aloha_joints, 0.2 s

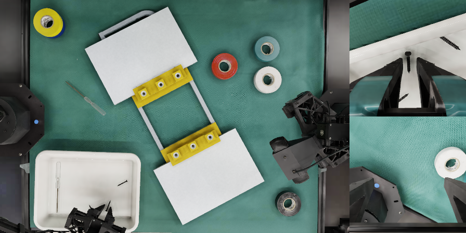R joints -1 -32 36 0 81 -35, 1 -267 220, -1 6 -100, 83 56 2, 70. L joints -51 21 19 13 56 53, -258 202 18, 20 -8 -98, 36 93 0, 14. Camera 33 20 884, -2 -2 -100, 2 -100 2
[-0.882, 0.371, 0.329, 0.223, 0.983, 0.930, 0.20, -0.018, -0.554, 0.628, 0.007, 1.421, -0.616, 1.00]

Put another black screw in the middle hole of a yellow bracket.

[-0.879, 0.378, 0.332, 0.224, 0.970, 0.928, 0.21, -0.018, -0.554, 0.628, 0.007, 1.421, -0.616, 0.99]
